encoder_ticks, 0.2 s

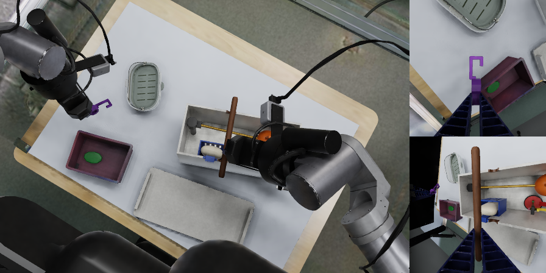R joints -50 -30 51 -101 -65 68 -43, 303 77 224, 2 57 -82, 28 -79 -55, 11. L joints -36 84 -74 -86 106 42 113, 235 421 114, -3 -21 -98, -38 -90 21, 14. Camera 149 44 1125, 17 10 -98, 50 -86 0
1482,1703,2633,897,1306,2817,1557,11,1640,3005,1202,1074,3257,2523,3334,14

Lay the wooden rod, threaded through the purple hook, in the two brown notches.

1482,1703,2633,897,1306,2817,1557,0,1619,3006,1219,1103,3316,2580,3288,0
